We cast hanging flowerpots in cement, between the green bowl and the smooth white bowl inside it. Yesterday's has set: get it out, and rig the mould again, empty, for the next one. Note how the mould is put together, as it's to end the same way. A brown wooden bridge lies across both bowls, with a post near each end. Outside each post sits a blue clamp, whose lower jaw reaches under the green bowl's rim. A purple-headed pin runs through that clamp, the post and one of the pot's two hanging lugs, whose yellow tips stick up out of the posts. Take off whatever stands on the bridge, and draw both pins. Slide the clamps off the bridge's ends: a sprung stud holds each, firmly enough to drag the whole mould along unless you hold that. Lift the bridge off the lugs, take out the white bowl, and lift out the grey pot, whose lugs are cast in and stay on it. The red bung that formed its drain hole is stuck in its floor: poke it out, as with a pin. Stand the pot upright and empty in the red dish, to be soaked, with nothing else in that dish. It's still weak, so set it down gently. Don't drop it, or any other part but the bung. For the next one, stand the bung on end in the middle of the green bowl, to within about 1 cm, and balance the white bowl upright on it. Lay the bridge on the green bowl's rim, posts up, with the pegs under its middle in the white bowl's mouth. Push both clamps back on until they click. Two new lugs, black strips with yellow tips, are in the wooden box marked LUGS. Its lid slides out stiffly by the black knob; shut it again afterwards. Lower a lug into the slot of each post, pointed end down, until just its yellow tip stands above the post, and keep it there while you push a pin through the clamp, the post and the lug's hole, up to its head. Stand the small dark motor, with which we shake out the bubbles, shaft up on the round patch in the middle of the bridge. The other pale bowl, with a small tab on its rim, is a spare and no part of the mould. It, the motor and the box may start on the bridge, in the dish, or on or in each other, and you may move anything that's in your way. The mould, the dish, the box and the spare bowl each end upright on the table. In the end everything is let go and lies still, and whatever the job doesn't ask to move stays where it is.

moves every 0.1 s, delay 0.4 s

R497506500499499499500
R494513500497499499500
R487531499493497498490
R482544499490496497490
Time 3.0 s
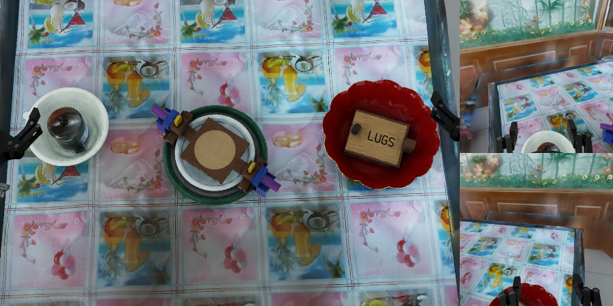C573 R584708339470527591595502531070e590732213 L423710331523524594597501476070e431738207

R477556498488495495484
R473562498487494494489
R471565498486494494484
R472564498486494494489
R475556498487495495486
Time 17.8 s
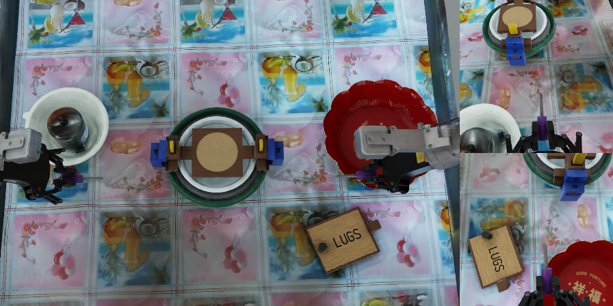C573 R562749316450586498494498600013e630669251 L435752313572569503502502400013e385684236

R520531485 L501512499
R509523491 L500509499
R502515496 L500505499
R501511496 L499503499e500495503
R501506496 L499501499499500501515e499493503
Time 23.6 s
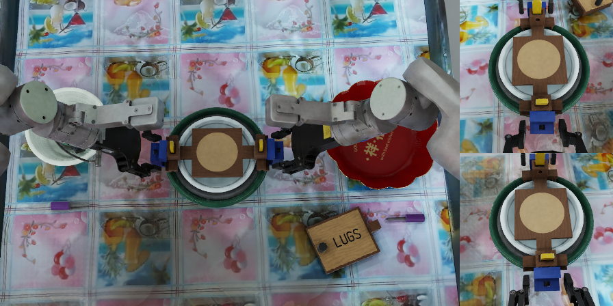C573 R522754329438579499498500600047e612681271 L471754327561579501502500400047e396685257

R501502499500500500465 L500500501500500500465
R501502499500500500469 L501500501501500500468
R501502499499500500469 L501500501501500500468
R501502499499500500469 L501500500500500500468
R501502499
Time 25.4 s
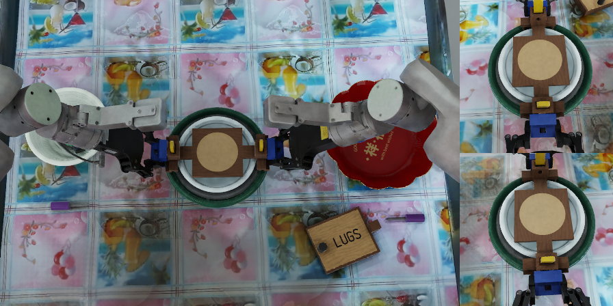C573 R521755329438578499498500600032e611682272 L472755327561579501502500400032e397685257

R507501504 L471502505500497502490
R511502506 L475503506501496502490
R512503507501502498490 L478504508501496503490
R508501506 L488501505500497502490
R504501503 L498500501
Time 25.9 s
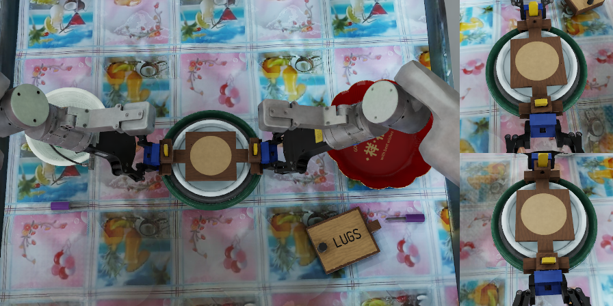C573 R518754327437577497496501600032e611682272 L469754325563578499498499400032e395685255

R504501503
R503501503
R503501503
R504501503
R504501503
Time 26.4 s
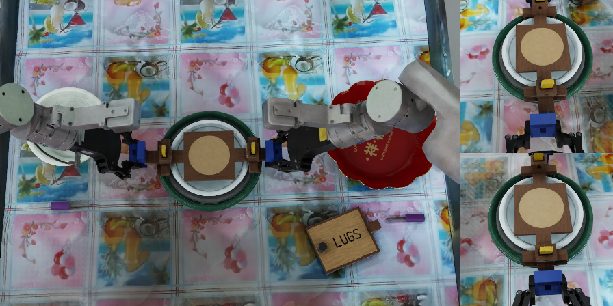C573 R520755328437578498497500600032e611682271 L462755326561579501503499400032e394684253

R503501503
R503501503
R503501503
R503501503
R503501503 L494500500
R503500502 L488500500
R502500502 L484503491
L485506483
L483511468
L480515458499499499490
L482517462
L487517470
L495514483
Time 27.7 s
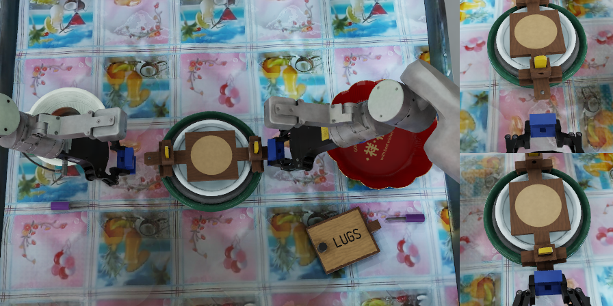C573 R521755329438578499498500600032e611682271 L456757320561579502502501400032e390683248

L498513493
L500510498
L500508499
L500504499
hold
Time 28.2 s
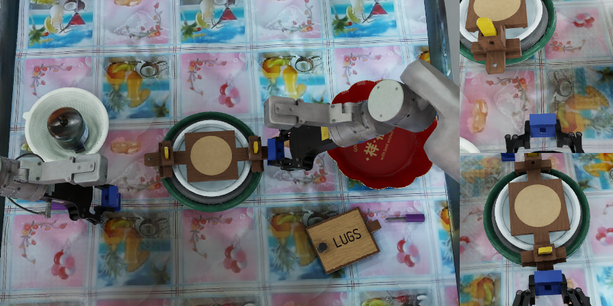C573 R521755329438578499498500600032e611682271 L451763309561579502504500400032e385682238

L501501500500499500516
L501501500500499500516
L501500499499500500514
hold
hold
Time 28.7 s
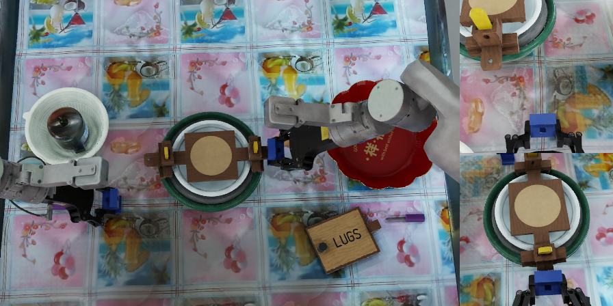C573 R521755329438578499498500600032e611682271 L450766309561579503504500400033e386683238

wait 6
L495494500
L490487500
L491475504
L497466507
L510458516
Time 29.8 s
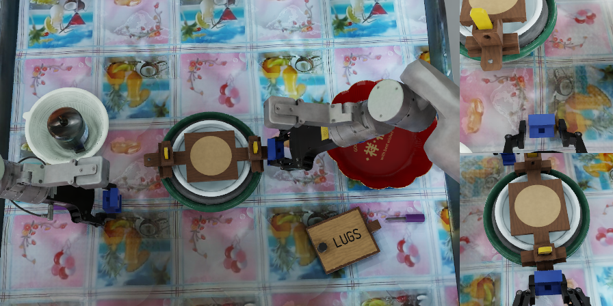C573 R521755329438578499497500600032e611682271 L450766308561579501504499400047e386683238

L520455523
L531470530502501500493
L535487533502500500493
L527498525501500500495
L519499518
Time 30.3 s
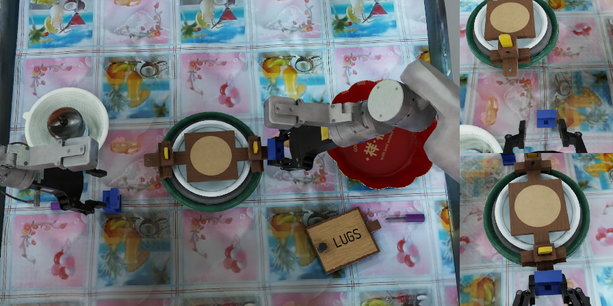C573 R521755329438578499497500600032e611682271 L450751312561579501505498400047e385680239

L508501509
L503500503
hold
hold
hold
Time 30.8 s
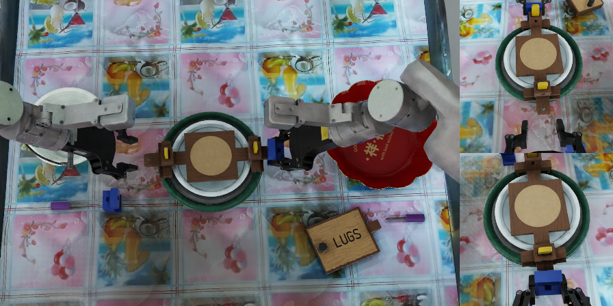C573 R521755329438578499497500600032e611682271 L463745324561579502504499400040e391681250

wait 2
L503504499500499500500
L507508497500497500500
L514516494
L518521494500498500500
L516519494
L512513494
L506507497
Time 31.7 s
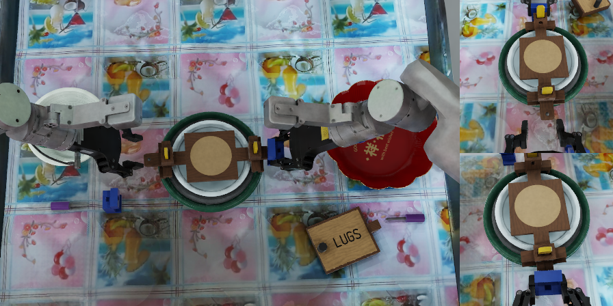C573 R521755329438578499497500600032e611682271 L464747325561579505508501400040e392682251

L503504497
L501502498499501499460
L501502498499501499460
L501502498499500500473
L501502498499500500478
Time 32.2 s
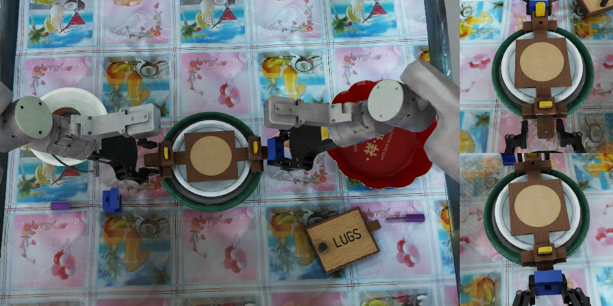C573 R521755329438578499497500600032e611682271 L470753324561579506509501400040e393684252

L501502498500500500478
L501502498500500500478
L501502498
L500502498
L500501498
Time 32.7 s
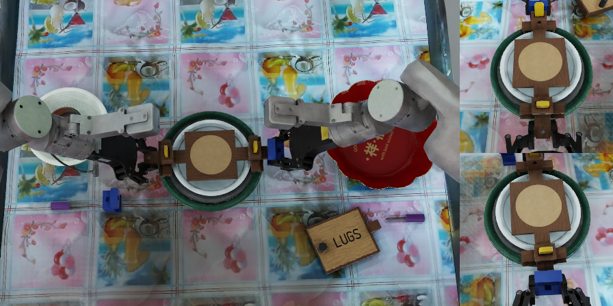C573 R521755329438578499497500600032e611682271 L470753324561579506509500400022e393684252

L501501498
L501502499
L500502499
L500501499
L500501499
L500502499
L500502498
L500501499
L501501499
L501501499
R506500500 L500502498
R512500500 L500502498
R519500501 L501501499
R522501502
R513499502 L500501499
R505499502 L500502499
L500502499
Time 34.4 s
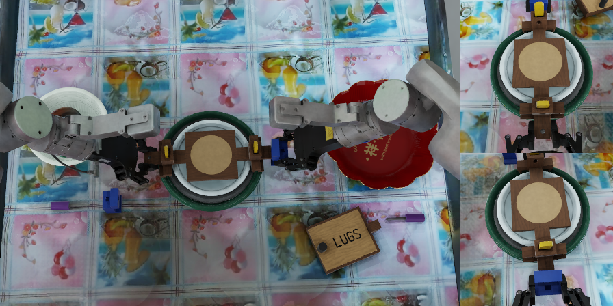C573 R525755329438578498497500600032e613682270 L470753324561579506509500400022e393684252

L500501499
L500501499
L500501499
L500501498
L500502498
L501501499
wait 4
R499502493500502500490 L500493499
R499504486500505500490 L500486499
R498509468499510500490 L501472500
R498513455499514500490 L502461501
R499515450499513501490 L502456502
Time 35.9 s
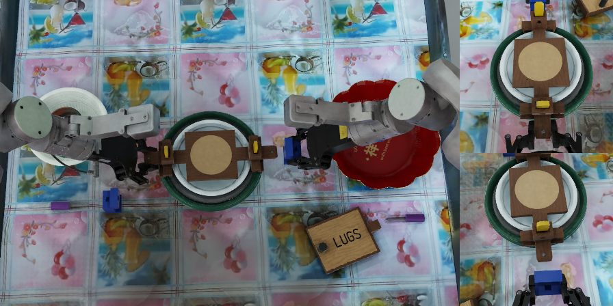C573 R528755330438579499498500600032e615681268 L470753324561579506509500400022e393684252

R499516453498511501490 L501458501
R500517470498507500490 L498469488
R500518485e502511491 L494481476
R501514495e499510496 L488492456
R500511496 L485495444500502499490
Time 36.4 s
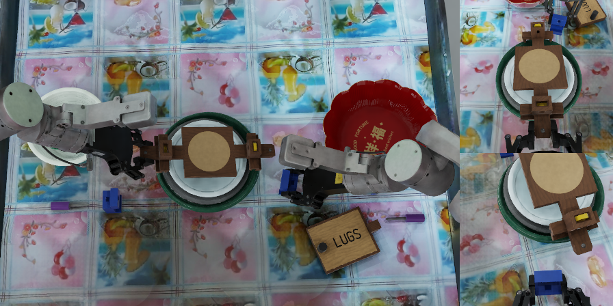C573 R527760312439578514520498598032e624683257 L469739323560580504509499400022e390680248

R500506498 L485510443
R500503499 L487524449
R500502498500500500517 L489545457
R500501498500500500517 L491563458497502500490
R501501498499500500515 L494562464496503500490
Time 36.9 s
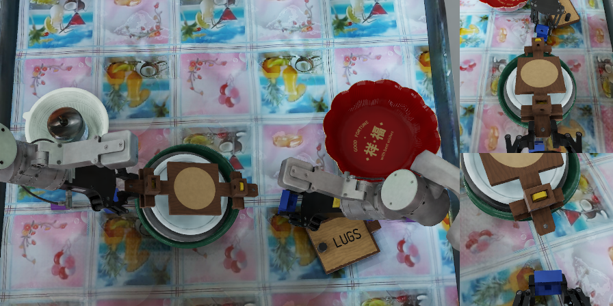C573 R527765309439578514522499597032e625686253 L464736302561579505508501400022e383676234

R501501499 L494558468496502501490
L495542481
L498534483495501501490
L501520489497501500490
L501510497499500500490
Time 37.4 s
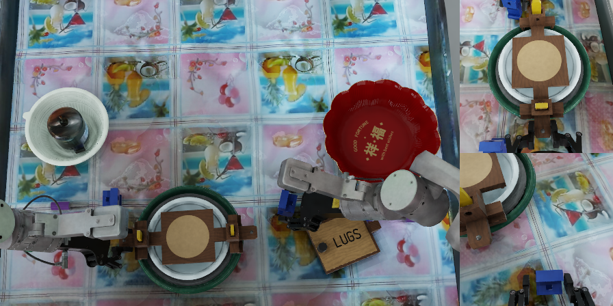C573 R527765309439578514522500598047e625686253 L460758289562578507506504400022e381675223

L500504499
L500502499
L500500500
hold
hold
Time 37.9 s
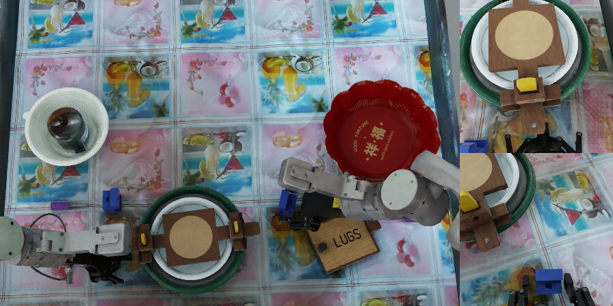C573 R527766309439578514522500598047e625686253 L460768285561579504506500400000e381677224

hold
R504495499 L496494500
R508489498 L491488500
R508483496501498500500 L484475502501499500514
R506479494501496500500 L480466502501499500507
R492475488501488499500 L492459506501496500526
R480472484501482499500 L506456510502493499521
R472471483501481500493 L511465508502495499526
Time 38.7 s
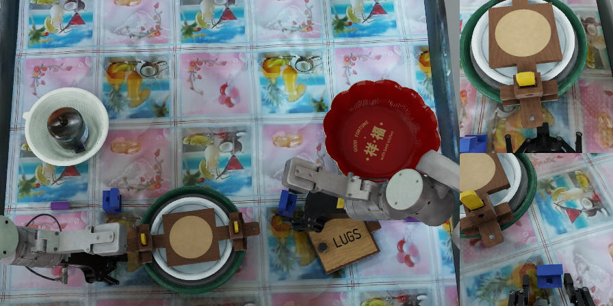C573 R529763308439578513521501598047e626684252 L457765284561579502506499400001e381676222

R473473483501481500493 L508476506501497500515
R480480488501486500494 L505488503501499500508
R486487494501492500500 L502495501
R494494497501496500500
R498498499
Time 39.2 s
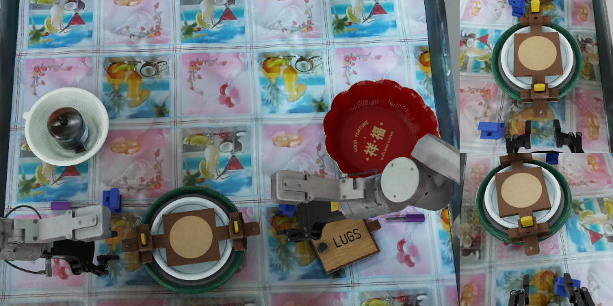C573 R522751299439579497496501600044e626681255 L456748286561579508514499401034e380671216

hold
hold
hold
hold
R496504499 L503504500
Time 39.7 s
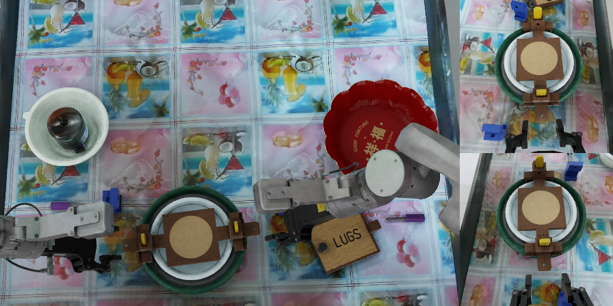C573 R518746297439579491486500599041e623680260 L457746287561579508514500401039e380671216

R492509499 L505509501
R486516497 L511516499
R483522496 L514521500
R486518496 L512518499
R490513496 L508512498
R495506499 L503507499
R498503499 L501504499
R500501500500500499460 L500502499499500500461
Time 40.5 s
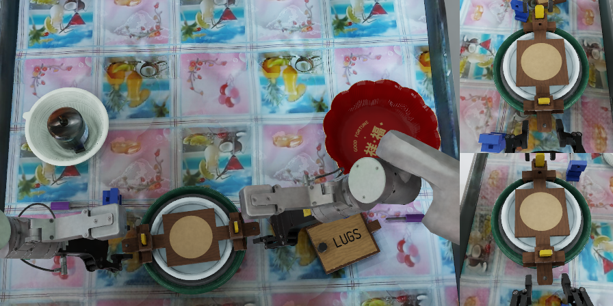C573 R512752296439579491485499599041e620683262 L461751288561579510514501401039e380672219

R500501500500500499460 L500502499499500500461
R499500500500500500473 L499502499499500500474
R499500500500500500479 L500502499500499500478
R499500500500500500479 L500502499500499500478
R499500499500500500479 L500502499499500500478
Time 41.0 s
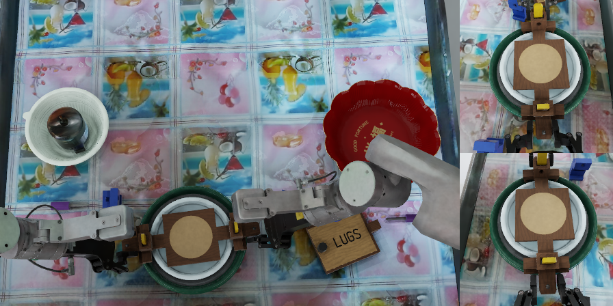C573 R511755295440579491485500599025e618685264 L463753288561579509514500401024e380674221

hold
hold
hold
hold
hold
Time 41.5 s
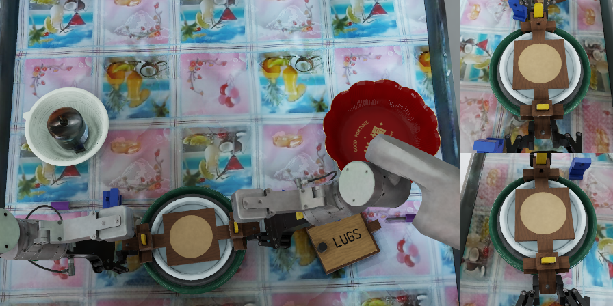C573 R511755296440579491486500599022e618685264 L463753288561579509514501401022e380674221

hold
R499494500 L499495499
R500487500 L500488500
R500480501 L500480501
R500476501 L500476502
R500475502 L500475502
R500475502 L500475502
R500478502 L500477502
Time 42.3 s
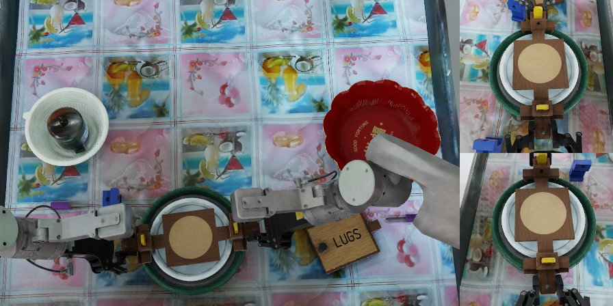C573 R511752295440580491486501599022e618684264 L463751287561579508514499401022e380673220

R500481502 L500480502
R500488501 L501488502
R500495501 L501494502
L500498501
L500498501
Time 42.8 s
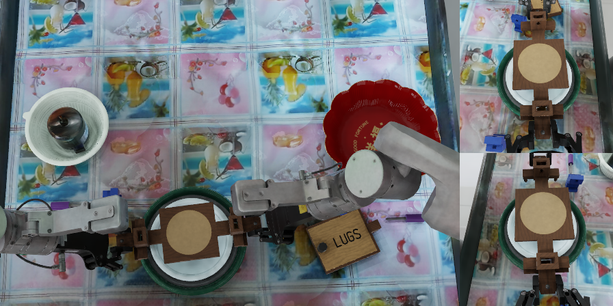C573 R511741295440579491486500599022e620680264 L463740287561579508514499401022e380671218

L501498501
L500498501
L500498501
L500498501
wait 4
R500500500500500500519
R500500500500500500519
R500500500500500500517
R501501502
R501501501
hold
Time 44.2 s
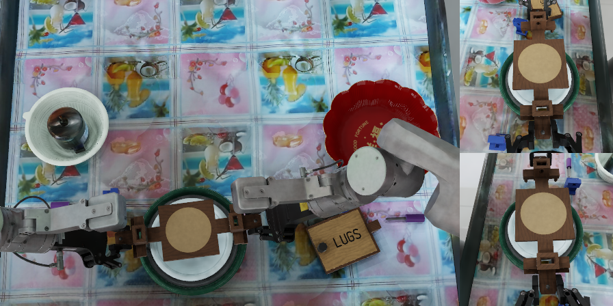C573 R511739295440579491485500599029e620679264 L463738288561579508514499401022e380671217

R501501501
R501501502
R501501502
R506494502 L500494499
R511488502 L500488499
R514483504 L496489500
R514483504 L491493499501502500490
R508489503 L476497495500505500490
R503496502 L461499494500507501490
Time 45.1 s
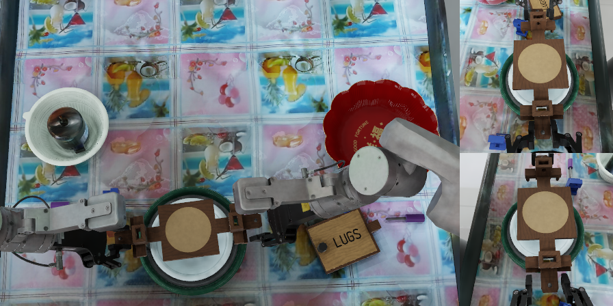C573 R512738295440579491485500599040e621679263 L463737287561579508514499401022e380670217

L445500492500508501490
L437501489500510501490
L434503489500510501490
L437504488500510500490
L452518491499508501490
